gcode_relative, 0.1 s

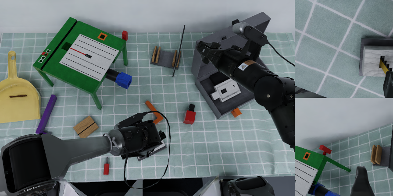R 350 -182 319, 77 38 -52, 3 -83 -55, 52. L 133 -7 67, 3 4 -100, 44 -90 -2, 2. Camera 0 2 847, 37 -3 -93, -1 -100 3

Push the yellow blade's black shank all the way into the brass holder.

T1 G91 G1 X0.0 Y0.0 Z0.0 A0.0 B0.0 C0.0 S48.7
T2 G91 G1 X0.0 Y0.0 Z0.0 A0.0 B0.0 C0.0 S0.0
